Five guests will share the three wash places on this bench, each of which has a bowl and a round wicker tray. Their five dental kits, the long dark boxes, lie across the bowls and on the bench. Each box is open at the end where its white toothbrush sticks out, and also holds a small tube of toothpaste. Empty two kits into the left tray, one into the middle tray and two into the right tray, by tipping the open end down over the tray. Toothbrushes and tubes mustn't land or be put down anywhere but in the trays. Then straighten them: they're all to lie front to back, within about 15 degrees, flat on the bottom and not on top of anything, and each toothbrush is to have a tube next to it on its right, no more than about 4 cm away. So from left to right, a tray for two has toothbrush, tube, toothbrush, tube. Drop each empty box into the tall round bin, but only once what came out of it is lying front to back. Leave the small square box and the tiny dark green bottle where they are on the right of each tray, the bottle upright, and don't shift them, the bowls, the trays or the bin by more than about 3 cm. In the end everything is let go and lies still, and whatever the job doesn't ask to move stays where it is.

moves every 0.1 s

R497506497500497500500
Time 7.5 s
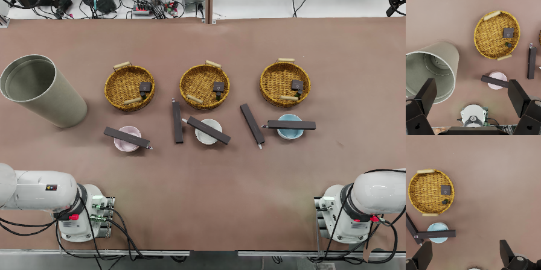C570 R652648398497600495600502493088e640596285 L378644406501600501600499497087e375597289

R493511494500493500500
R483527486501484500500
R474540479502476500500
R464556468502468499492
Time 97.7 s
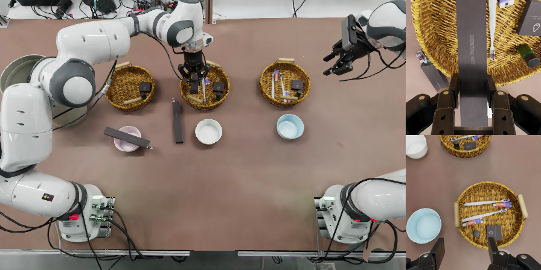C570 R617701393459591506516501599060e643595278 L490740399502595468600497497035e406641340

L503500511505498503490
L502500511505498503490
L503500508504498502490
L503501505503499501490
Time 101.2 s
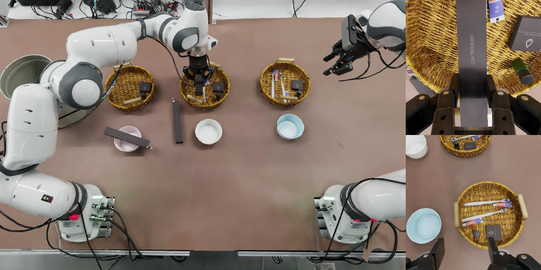C570 R617701393459591506516501599060e643595278 L495746401501597474600498498035e409646341

hold
hold
hold
hold
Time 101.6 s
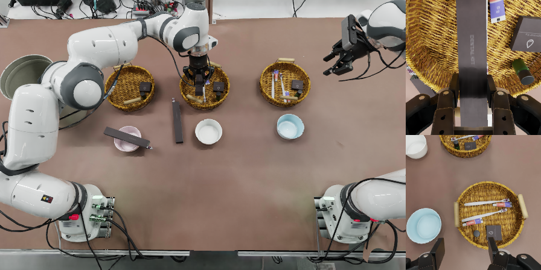C570 R617701393459591506516501599060e643595278 L495746401500596473600499498035e410647341

hold
hold
hold
hold
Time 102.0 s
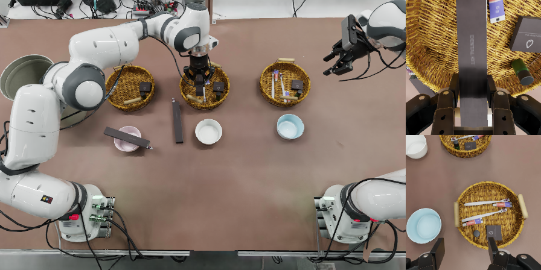C570 R617701393459591506516501599060e643595278 L495746401500596473600500498035e410648341

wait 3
L498500500
L496500500
L491500499
L487499499
L487501499
L486502497
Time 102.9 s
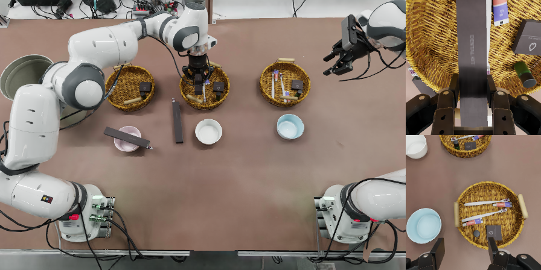C570 R617701393459591506516501599060e643595278 L494746403500596473600500499035e410648341

L489504496
L491505495
L492505494
L492505494
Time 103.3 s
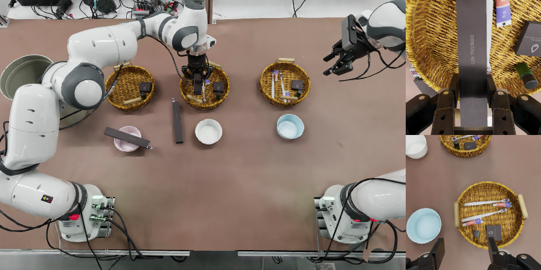C570 R617701393459591506516501599060e643595278 L493747403500596473600500499035e409648341

L492505494
L492505494
L492505494
L493505494
L495502493
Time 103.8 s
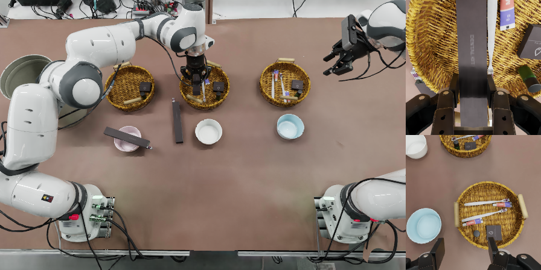C570 R617701393459591506516501599060e643595278 L492748403500596474600500500035e408647342

L499498492
L505497492
L509498494
L512499497
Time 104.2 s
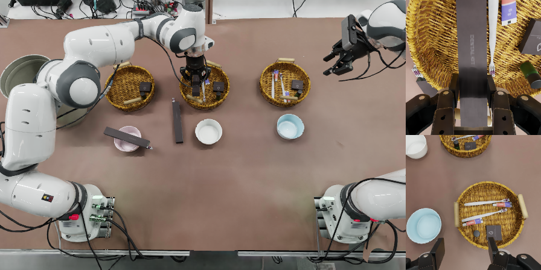C570 R617701393459591506516501599060e643595278 L491747402500596474600500499035e408645341

L513500498
L513501499
L513501500
L512501501
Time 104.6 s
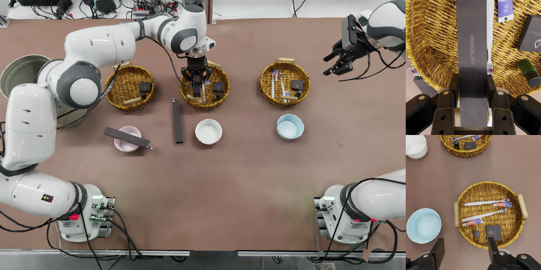C570 R617701393459591506516501599060e643595278 L493747401500596474600499498035e408645341

L510501502
L510501503
L509501503
L509501503
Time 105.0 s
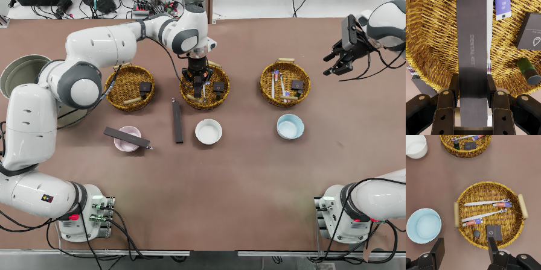C570 R617701393459591506516501599060e643595278 L494747400499596473600500497035e409646341

L507501505
L505501507
L502501508
L500500508
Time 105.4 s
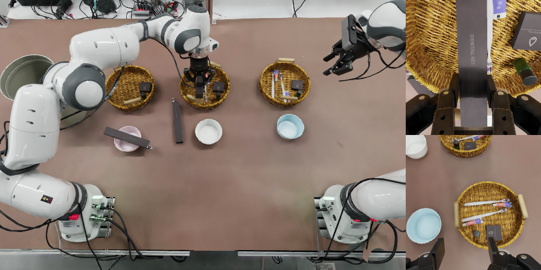C570 R617701393459591506516501599060e643595278 L495748400499596473600500497035e410648341

L499499505
L499498503
L499497501
L500497500
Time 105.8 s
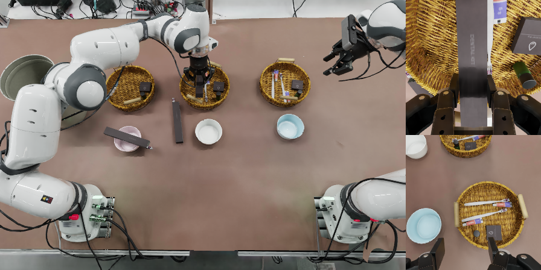C570 R617701393459591506516501599060e643595278 L495748402500596473600499498035e411649341

L500497499
L500497499
L500497499
L499497499
L499498499
L499498499
L499498499
L499498499
L497497499
L495496499
L494494499
L494493498
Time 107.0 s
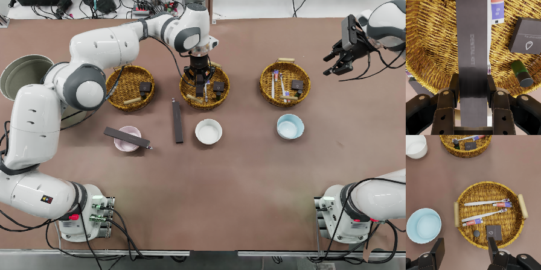C570 R617701393459591506516501599060e643595278 L496747402500596474600499498035e411648341

L494485497
L494477497
L495461496
L496448496
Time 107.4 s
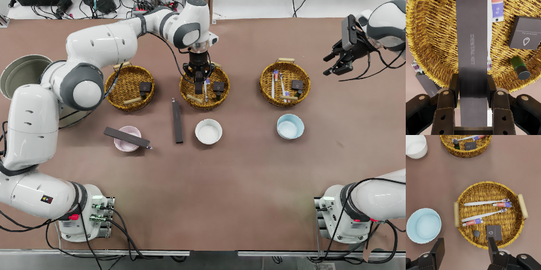C570 R617701393459591506516501599060e643595278 L495742403499597475600500497035e410646340

L493436493
L491429490
L477433481498498498490
L465438472498498497490
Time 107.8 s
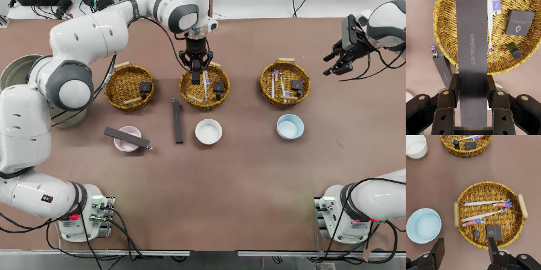C570 R617701393459591506516501599060e643595278 L491720402497597478600502497035e406635335

L446449459498498497490
L430458447498499498490
L420464441499499498490
L415468438501500498490
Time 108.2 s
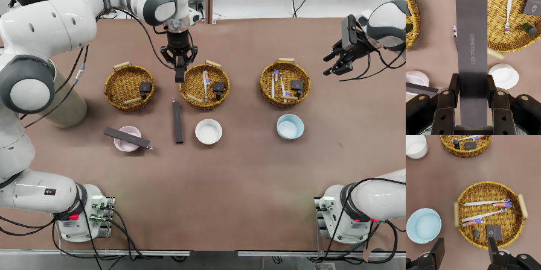C570 R617701393459591506516501599060e643595278 L475704392498597476600501499035e394616324

L413469438503500498490e467428393
L413470439504500499490
L421472445505500499490
L429474451505500498490
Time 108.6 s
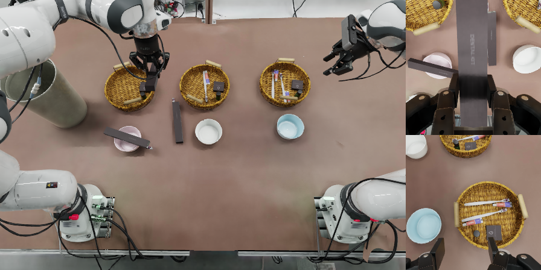C570 R617701393459591506516501599060e643595278 L451693378497597478600503498035e386600298

L447481463505500497490
L462488472504500496490
L480496481502501496490
L493501489500501495490
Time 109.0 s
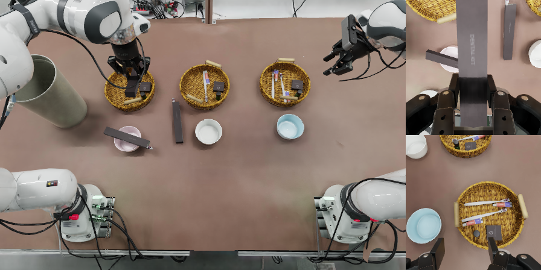C570 R617701393459591506516501599060e643595278 L439688370495598482600505499035e386596279

L501504494499501494490
L504504498499501494490
L505504499499501494490
L505503499499501494490
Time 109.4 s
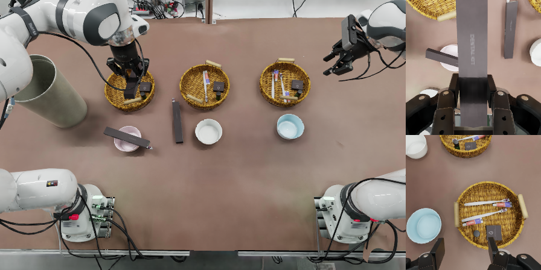C570 R617701393459591506516501599060e643595278 L438689369496598481600504499035e386596278

L504502500500501495490
L502501500500501496490
hold
hold
